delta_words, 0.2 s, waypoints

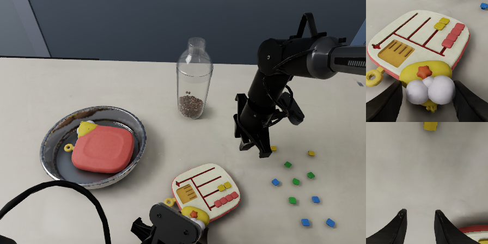R 163 458 370, -7 100 7, 18 8 -98, 28. L 35 486 178, 44 52 73, 86 -1 -51, 54. Camera 509, 3 73 68, 100 -4 0

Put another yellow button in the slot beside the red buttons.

R right 61 down 10 away 10 tipnear 3 cw 3 tipright 3 open 1 L right 1 tipaway 0 close 41
